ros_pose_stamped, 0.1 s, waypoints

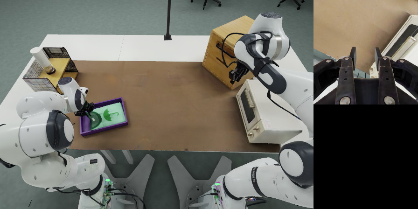R 453 -376 338, 0 0 -100, 51 -86 0, 33. L 401 498 41, 1 0 -100, 61 -79 0, 12. Camera -165 16 1008, 56 2 -83, 3 -100 -1
right_pose: {position: {x: 0.4525, y: -0.3756, z: 0.3381}, orientation: {x: 0.964, y: 0.266, z: 0.001, w: 0.001}}
right_gripper: {position: 0.0335}
left_pose: {position: {x: 0.4007, y: 0.4982, z: 0.0414}, orientation: {x: 0.947, y: 0.322, z: 0.003, w: 0.001}}
left_gripper: {position: 0.0118}

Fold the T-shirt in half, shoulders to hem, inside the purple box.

right_pose: {position: {x: 0.4520, y: -0.3749, z: 0.3379}, orientation: {x: 0.964, y: 0.265, z: -0.002, w: 0.005}}
left_pose: {position: {x: 0.4068, y: 0.4986, z: 0.0560}, orientation: {x: 0.954, y: 0.301, z: 0.000, w: 0.000}}
left_gripper: {position: 0.0000}
